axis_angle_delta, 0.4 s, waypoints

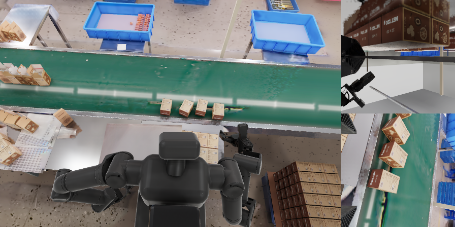R 378 -328 209, 79 22 -58, 27 -96 0, 108. L 126 147 101, 68 -73 1, -1 0 100, 2. Camera -185 15 1343, 49 2 -87, 7 -100 1

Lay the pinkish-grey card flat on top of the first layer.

left position: 2.6 -15.7 0.0; rotation: -0.09 -0.12 -0.99 2.5; gripper: 0.0
